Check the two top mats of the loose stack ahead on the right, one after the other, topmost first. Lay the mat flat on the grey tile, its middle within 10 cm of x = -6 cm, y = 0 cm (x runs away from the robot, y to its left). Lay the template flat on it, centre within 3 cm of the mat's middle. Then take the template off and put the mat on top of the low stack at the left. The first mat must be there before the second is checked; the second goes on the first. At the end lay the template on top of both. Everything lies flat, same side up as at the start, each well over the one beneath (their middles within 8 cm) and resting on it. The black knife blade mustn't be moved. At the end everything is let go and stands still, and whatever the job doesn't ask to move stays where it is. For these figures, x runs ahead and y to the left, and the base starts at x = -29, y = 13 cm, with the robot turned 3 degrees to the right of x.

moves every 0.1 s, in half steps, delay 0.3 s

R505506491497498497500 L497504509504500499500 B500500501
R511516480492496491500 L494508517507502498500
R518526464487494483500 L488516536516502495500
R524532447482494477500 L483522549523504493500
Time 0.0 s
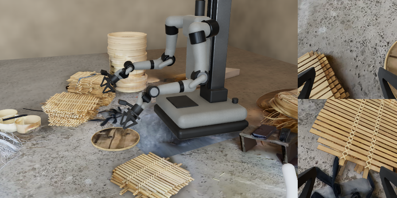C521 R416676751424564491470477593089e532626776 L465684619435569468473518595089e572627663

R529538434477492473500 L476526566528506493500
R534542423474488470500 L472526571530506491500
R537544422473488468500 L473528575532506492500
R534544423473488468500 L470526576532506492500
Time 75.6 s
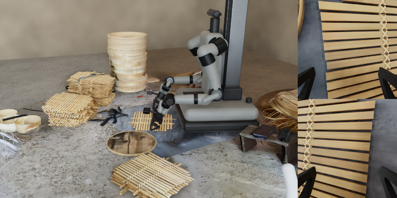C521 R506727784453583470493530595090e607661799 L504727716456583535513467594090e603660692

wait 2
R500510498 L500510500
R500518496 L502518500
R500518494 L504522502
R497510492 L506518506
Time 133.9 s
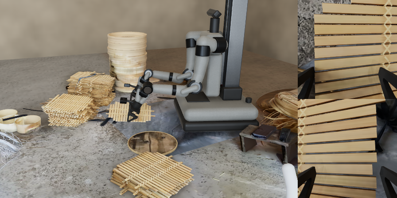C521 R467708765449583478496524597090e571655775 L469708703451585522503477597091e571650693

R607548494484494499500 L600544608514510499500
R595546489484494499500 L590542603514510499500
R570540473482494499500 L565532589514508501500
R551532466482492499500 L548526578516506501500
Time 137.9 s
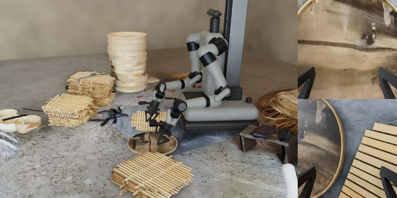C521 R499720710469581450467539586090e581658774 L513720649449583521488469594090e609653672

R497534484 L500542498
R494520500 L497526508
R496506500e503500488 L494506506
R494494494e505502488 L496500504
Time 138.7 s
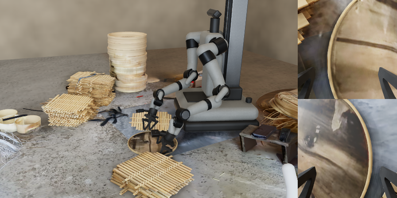C521 R496726695470580448460539583090e572652766 L515727635447583517483470594090e605650668

L500502504
L500504504
L500504502
hold
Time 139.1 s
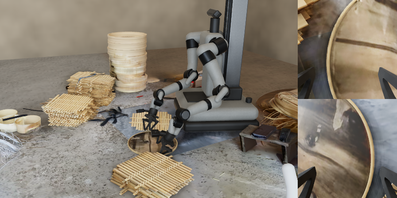C521 R497726695471580447460540583090e572653765 L515727635447583518483469594090e605651668

hold
hold
hold
R504510504 L502508504
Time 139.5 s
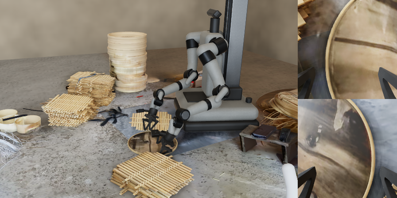C521 R497726695471580447460540583090e572652765 L515727636447583518483469594090e605651669

R506518506 L505516508
R506520504 L505518510
R506518500 L503516508
R506516496 L501512508
R505510490 L499508514
R503504484 L497506518
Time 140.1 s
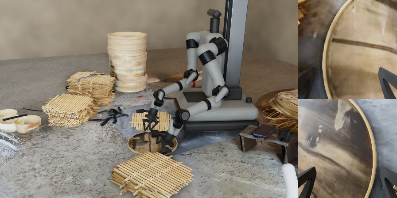C521 R497727694471580447460541582090e572652765 L514728637447582518484469594090e605651669

R504502480 L496504520
R506502476 L496504524
R510500471 L495506534
R513496467e506496472 L491508543
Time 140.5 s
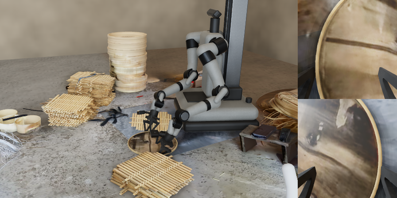C521 R498728692471580447460540582090e572652764 L513729639446582518484469594090e605652670

R517492457e508494471 L488510553
R520490453492500495500 L488508555508502501500
R520490453490498495500 L487508559512504501500
R520488455488496495500 L487504559514506501500
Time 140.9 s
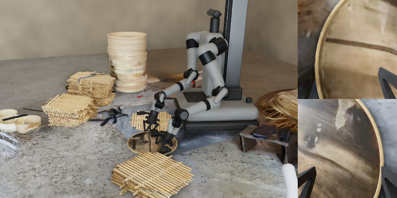C521 R498729691468582451461535585090e571651761 L513730639447584513481474595090e605653672

R519486457486496495500 L487502559514506503500
R519466457486496495500 L487484559516506503500
R519446457486496497500 L483466559516506503500
R518440455484494497500 L479456557516506505500
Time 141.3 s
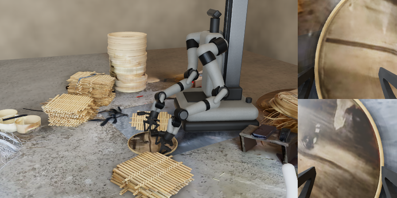C521 R498729691468583454462534586090e572650759 L514730639448585510480476595091e606653673

R520462455484494495500e508504497 L476470554513506507500e504504506
R525470458486494495500 L481474557515506507500
R529480460488494495500 L483484557516506505500
R525484458486494495500 L480488555516506505500
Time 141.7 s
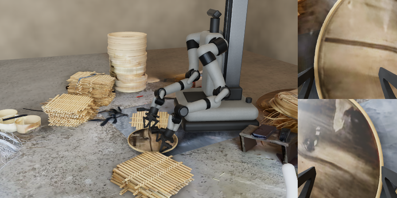C521 R497721691467582454463534586090e574651759 L514725640449586510479477595091e607653673

R523490458487494493500 L478494554516508505500
R523490458486494495500 L478494554515508507500
R523490458486494495500 L478494554515508507500
R523490460486494495500 L478494554515508507500
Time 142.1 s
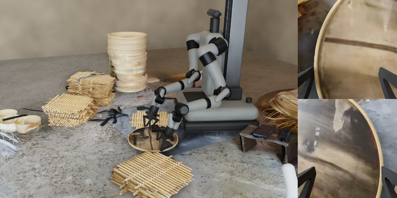C521 R497720691467582454463533587090e575652759 L515723640450586510478476595091e608653673

R523490458486494495500 L479496557515506507500
R523490460486494495500 L479496557515506507500
R523490458486494495500e496500500 L478496554515508507500e498504506
R523490460486494495500e492500505 L478494554515508507500e496504506
R522488474486494495500 L475492568515508507500
R520488472486492495500e499504510 L474492570515508507500e499508512
R521490468488494495500e495502508 L475494564515508507500e497508510
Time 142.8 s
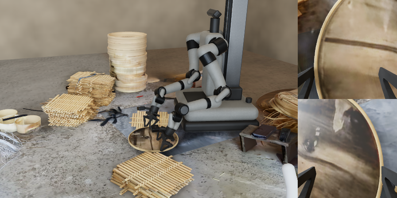C521 R498720691467582454463534587090e575652760 L515723640450586510478477595091e608653673

R522490474488494495500 L478496573516508505500
R522488474486494497500e501506512 L478496573516508505500e499508512
R520490470486494497500e495502512 L479496569516508505500e499508510
R519484493486496497500 L477496592516510505500
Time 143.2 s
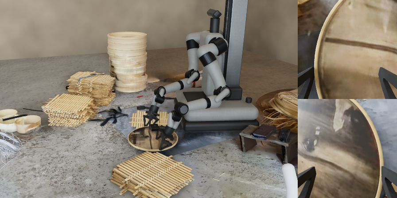C521 R498720693467582454464534587090e574653763 L514723641449586510479477595091e608654674

R517482491488496497500e511510517 L477494592516510505500e502512520
R517488517488498497500 L475494616518512505500
R521486542486500495500 L475492640516512505500
R518488580486502495500 L468490676516516505500
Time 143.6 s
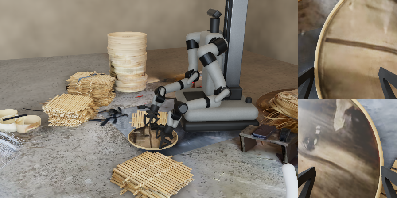C521 R497719699465582455465533588090e576655769 L513722647449585511481477595091e609655676

R523492586486502495500 L469490684518518505500
R530494581484502495500 L474490676516516503500
R532494577484502495500e559518537 L478488675516516503500
R532496577484502495500e560514531 L480488677516516503500
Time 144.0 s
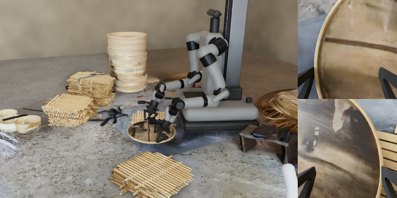C521 R496718716463582457469533589090e581658777 L510721664450585513486477596091e609658682

R534498573486504495500 L482488673516518505500
R538500573484504495500 L486488673516518505500
R538500571482504497500 L490490672516518503500
R535500569484502499500 L491488670516518503500
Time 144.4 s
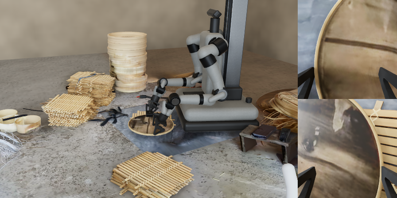C521 R498718743460583460477533592090e591661787 L507721689451586517493476597091e608660691

R530512547484500497500 L492500648516514503500
R524520528482498497500 L494510630516512503500
R518522495480494498500 L496514600514508501500
R514522479482492499500 L499512584514506501500e495504542
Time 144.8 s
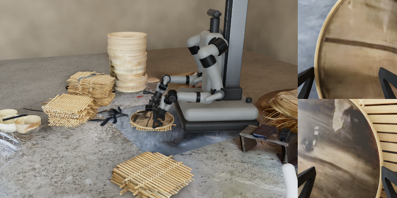C521 R502720768457583465484532594090e599661797 L506722714453586522502476597091e607662698

R509512461482492501500 L497504564514504503500e501504536
R505504460484494501500 L499498564518506501500
R502496470484494501500 L502494546518506501500
R504494480484494501500 L504494530518508501500
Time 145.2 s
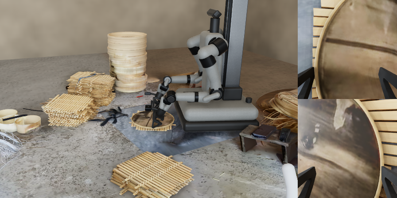C521 R504726777458583464486533593090e602660802 L505727723453585521503477597091e605662703

R500494496484494501500 L503494510516506501500
R499496510488496501500 L503494490512504501500
R498498524494498500500 L502494480508502501500
R498498532 L502496472
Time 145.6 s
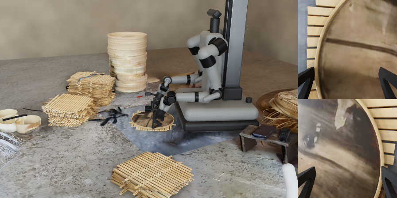C521 R505726778458582461485536592090e602660804 L506728724453585526505474596091e606662704

R498500524 L502498480
R499502510 L503500492
hold
hold
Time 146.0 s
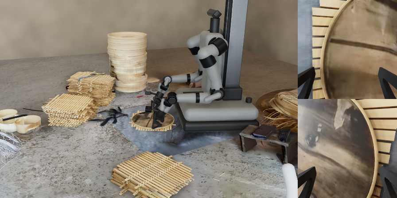C521 R505725781459580457483540590090e602659807 L506727721453583530506469595090e607662701

R498502502
hold
hold
hold
hold
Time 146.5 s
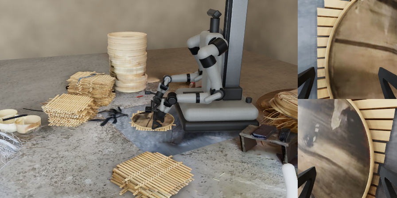C521 R505725781459580457483540590090e602659807 L506727720453583530506469595090e607662700

R506506500 L506502502
R512508501500498502500 L512506507
R510510499 L510510507
R508512497 L508514507
R503508488 L501510510
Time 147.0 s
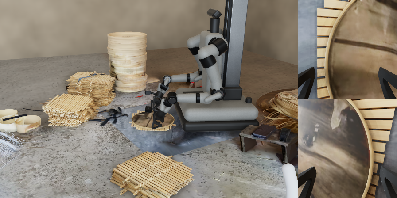C521 R504725782459580457483540590090e602659808 L506726720453583530506469595090e607662700

R504508480 L501510516
R501510484 L501510516
R501512490 L499512508
R501508486 L501510514
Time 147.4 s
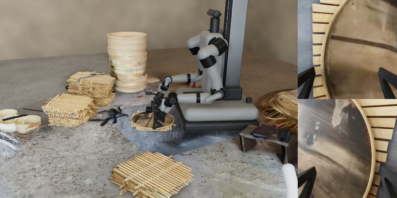C521 R505726780459580456482541590090e603659808 L507727722453583532507468594090e607662700

R500504478 L500508524
R501500466 L501504534
R502498454 L501502544
R504498450494500500500 L502502550
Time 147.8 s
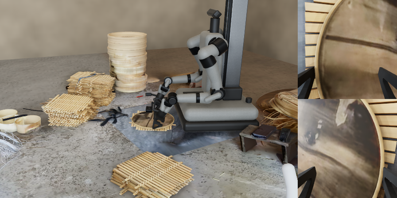C521 R506728779459580457482539590090e602659806 L507728724453583530507469595090e607662702

R506496444490498499500 L502500556508504501500
R508496446488496499500 L504498554510506501500
R510496447486496499500 L506498553512506499500
R510478447484496499500 L506482553512506499500
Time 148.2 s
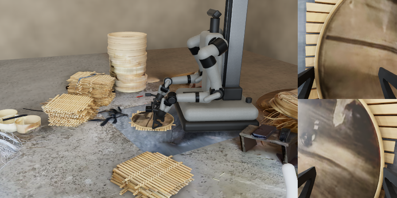C521 R505728778457582463484534593090e602660804 L506729724453584525504474597090e606662704

R510462447484496499500 L504464552512506501500e508502525
R506450448484496501500 L502452554514504501500e508502529
R500446450484496501500 L498450556516504503500
R504464450484496501500 L500468556516506501500
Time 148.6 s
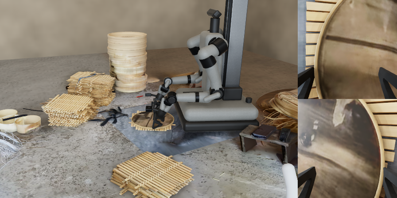C521 R505728778458583464485533593090e602660804 L507728724453585523504476597091e606662704

R504478448484496501500 L502482554514506501500
R506488448484496501500 L502490554514506501500
R504486448484494501500 L502492554516506501500
R504486448482494501500 L502492554516506501500
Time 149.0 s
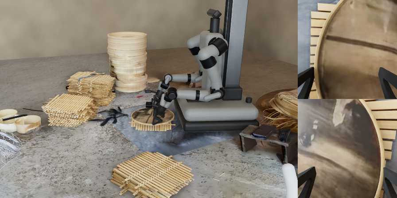C521 R505722778458583464485533593090e603660803 L507722724452585523504476597091e608662706

R504486448482494501500 L502492554516506501500
R504486448482494501500 L502490554516506501500
R504486448482494501500 L502490554516506501500
R501484434482494501500 L501490538516504501500
R500484418482492501500 L502490524516504501500
R497482383484490501500 L501490490514502501500
R494482365484488501500 L502490472516500501500
R488476339482486501500 L500488448516498501500
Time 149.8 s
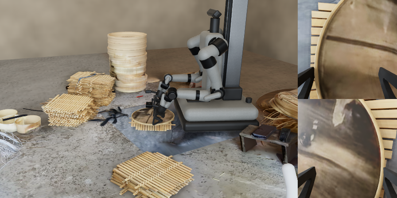C521 R506722777458583464485533593090e603660802 L507722723452585522503476597091e608662706

R485474328484484501500 L499488438516498501500
R485472320484484503500 L499488430516498503500
R485470322482486503500 L499490432516498503500
R489472323482486501500 L499494432516498503500
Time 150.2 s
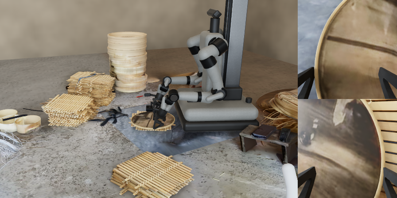C521 R504722758461584462480533592090e599661795 L508721704452585519497477597091e609662700

R493472373484490501500e474498446 L499498482516502503500e500498480
R498472371484488501500e474494446 L499500482516502503500
R499478406486492501500e480496468 L493498513518504505500e499500490
R507474416482492501500e485496487 L494500522514504503500e498500496
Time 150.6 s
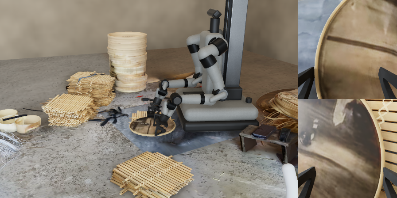C521 R502721733464583458473534590090e591661785 L509720680451586515490477597091e610661692

R506478400484492501500 L492500505518504505500
R510482400486490499500e476494474 L491500507518504505500e497498490
R513474415482492499500e483496487 L488496519514504505500e498500498
R506476400484492499500 L487498507514504507500
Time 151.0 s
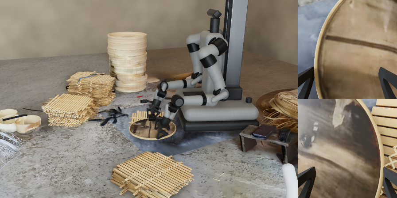C521 R500721724464583458471533590090e586660780 L511721671451586516488475596091e610660688

R510480402486490499500e474490472 L489500509515504507500e497498492
R516476365484486499500 L496502470513500507500
R509478348484486499500 L495504454516500507500
R511478328484484499500 L499512436514498505500
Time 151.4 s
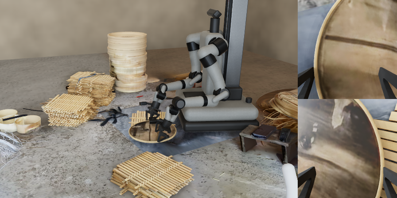C521 R500722715466583457469533589090e581658777 L513722662451586514485476596091e610659684

R508476340482486501500 L492514447512498507500
R504490392484492501500 L484526497516502507500
R506500428484494499500e489482459 L481536533515506507500
R506498452484496499500e502492472 L478530556515508507500
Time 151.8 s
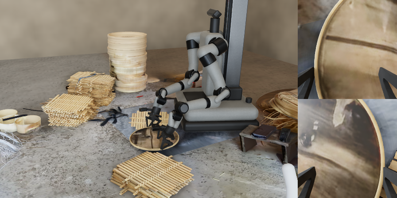C521 R501725695469584455463534587091e574654767 L516724643450586511479477595091e609656678

R512488451484496497500 L478518554513508507500
R511484461484496497500 L481504535511506507500
R504484476486496497500 L484500525513506507500
R498486494486496497500 L489498509513506507500
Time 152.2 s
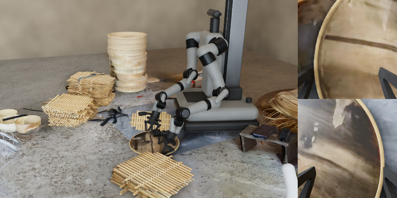C521 R500729689469583454461533586091e571651761 L518729638450586511478476594091e607655676

R493490509488498497500 L493498491509506507500
R488492519492500499500e515512511 L498496480506504504500
R488496529e515512509 L504496470
R490500521 L506500478
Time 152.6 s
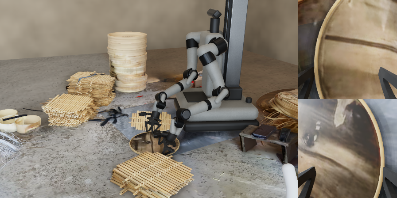C521 R501729690472581449460538583090e571651763 L517730638449585515480471594091e606654674

R501506508 L503502488
R504506502
hold
hold
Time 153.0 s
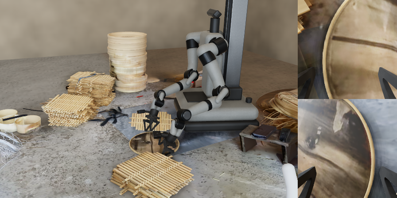C521 R499726693471579446460541582090e572653765 L518729635448584518482469593090e606653672

hold
hold
hold
R500486500 L500486500
R500470500 L500470500
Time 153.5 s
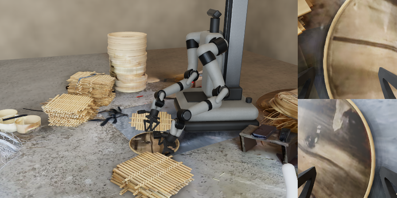C521 R499727693471579446460541582090e573653765 L518729635448584518482469593090e606653672

R496476502e506506504 L500474498e510500499
R498490496e495502508 L502494498e504502500
R504486530502504500500 L517492511498502494500
R503488532e516514525 L519492510498502494500e518502499
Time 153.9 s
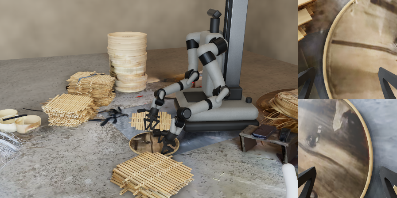C521 R499724693471580447460541582090e574653765 L516725634447583518483469594090e607653671

R495490518e503506518 L512498503e512502499
R504488530502502500500 L518488503494502496500
R504486583504510502500 L535490517491508489500
R502492623506516504500 L548502526487514485500
